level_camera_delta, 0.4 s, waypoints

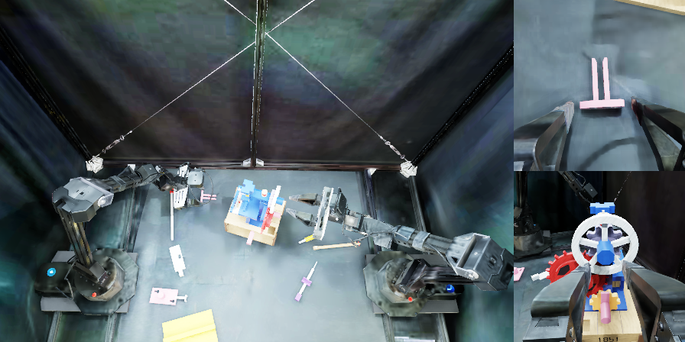R 131 979 392, -96 -1 28, 28 0 96, 31. L -164 1219 515, 61 79 -1, -2 0 -100, 59. Camera 1231, 3 89 45, 100 -3 0

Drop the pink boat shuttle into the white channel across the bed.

R500500500500500500501 L500500500499500500475
